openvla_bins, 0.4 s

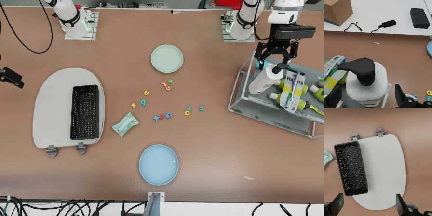R -534 -80 681, 2 34 94, -100 -8 5, 89. L 438 -154 774, 2 88 48, -100 4 -3, 89. Camera 1035, 1 -33 -95

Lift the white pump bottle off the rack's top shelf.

128 128 128 128 128 128 255 128 128 128 128 128 128 255
